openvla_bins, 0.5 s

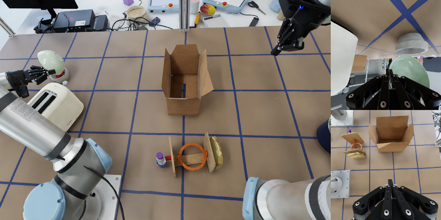R 363 -192 609, -18 47 87, 8 -87 49, 0. L -558 -192 916, 83 -33 45, -54 -67 51, 6. Camera 775, -8 -49 -87

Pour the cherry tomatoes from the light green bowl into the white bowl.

128 128 128 128 128 128 0 142 118 122 117 104 142 1
